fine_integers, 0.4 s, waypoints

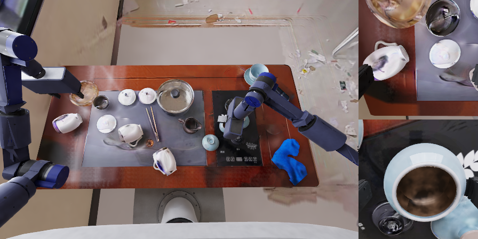R 389 -223 41, 1 0 -100, 96 -27 1, 76. L 475 408 194, 0 0 -100, -1 -100 0, 82. Base. Head 0 72. Camera 177 1 780, 32 -1 -95, -2 -100 0
38899,-22261,4113,25008,19000,129,7637,47517,40850,19425,31386,-162,48,8200,0,0,0,-3,12556

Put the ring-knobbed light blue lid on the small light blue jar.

37738,-20750,9040,25049,18917,214,8172,47467,40921,19459,31436,-291,247,8200,0,0,-1,-1,12549
